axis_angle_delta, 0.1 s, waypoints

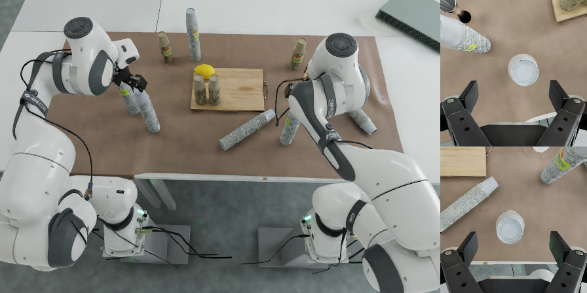R 318 -262 307, 26 -2 -97, 1 -100 2, 83. L 357 330 304, 24 -5 -97, -28 -96 -2, 83. Camera -272 -6 1130, 44 2 -90, 3 -100 -1

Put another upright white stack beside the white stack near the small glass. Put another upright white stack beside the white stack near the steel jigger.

right position: -2.1 0.4 -0.7; rotation: 0.87 -0.13 -0.47 1.3; gripper: 8.3
left position: -1.3 -1.1 -0.4; rotation: -0.70 -0.24 0.67 1.7; gripper: 8.3
